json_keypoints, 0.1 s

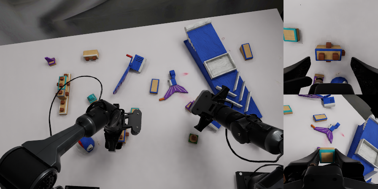R 283 -151 107, 64 34 -70, 69 -65 32, 31. L 219 148 55, -2 3 -100, -99 12 2, 90. Camera -4 -1 843, 42 6 -91, -8 -99 -10
{"right": {"points": [207.1, -191.2, 190.7, 265.8, -134.5, 99.1, 301.0, -167.4, 115.4]}, "left": {"points": [221.2, 144.9, 175.2, 164.6, 154.6, 56.3, 273.9, 141.3, 54.2]}}

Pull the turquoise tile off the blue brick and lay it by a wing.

{"right": {"points": [189.3, -201.6, 187.1, 246.9, -160.2, 89.8, 261.6, -172.7, 95.2]}, "left": {"points": [222.1, 144.0, 182.0, 165.9, 153.1, 62.7, 275.8, 139.8, 61.3]}}
